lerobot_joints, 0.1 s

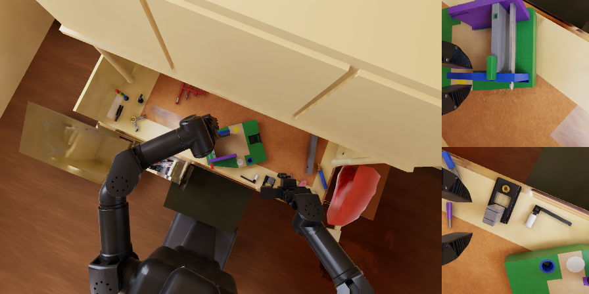R joints 49 -135 -35 -112 -30 23 45, 479 -233 95, 17 6 -98, 90 39 17, 43. L joints -109 23 -107 -68 -103 -67 31, 577 129 135, 15 -22 -96, 81 59 -1, 23. Camera 413 46 1126, 11 4 -99, 38 -93 0
{"right_j1.pos": 49.4, "right_j2.pos": -135.0, "right_j3.pos": -35.4, "right_j4.pos": -112.1, "right_j5.pos": -29.9, "right_j6.pos": 22.7, "right_j7.pos": 45.1, "right_grip.pos": 46, "left_j1.pos": -108.5, "left_j2.pos": 22.7, "left_j3.pos": -106.7, "left_j4.pos": -67.8, "left_j5.pos": -103.4, "left_j6.pos": -66.5, "left_j7.pos": 30.5, "left_grip.pos": 24}

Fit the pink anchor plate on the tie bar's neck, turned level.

{"right_j1.pos": 49.0, "right_j2.pos": -134.1, "right_j3.pos": -33.8, "right_j4.pos": -111.0, "right_j5.pos": -27.0, "right_j6.pos": 20.0, "right_j7.pos": 45.9, "right_grip.pos": 47, "left_j1.pos": -108.5, "left_j2.pos": 22.7, "left_j3.pos": -106.7, "left_j4.pos": -67.8, "left_j5.pos": -103.4, "left_j6.pos": -66.5, "left_j7.pos": 30.5, "left_grip.pos": 25}
